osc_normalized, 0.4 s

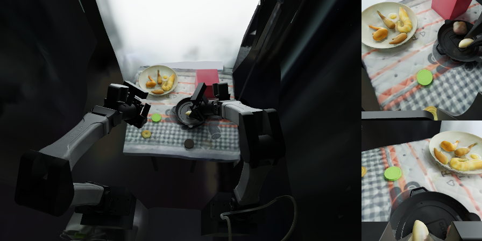R 399 -71 29, 29 76 -58, 94 -35 0, 22. L 326 149 96, 59 -36 -72, -51 -86 1, 57. Camera -102 -26 849, 49 1 -87, 5 -100 2

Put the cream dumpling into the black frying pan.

[0.006, -0.001, -0.001, -0.001, 0.001, 0.000, 1.00, -0.002, 0.001, 0.003, 0.000, 0.000, 0.000, -0.54]
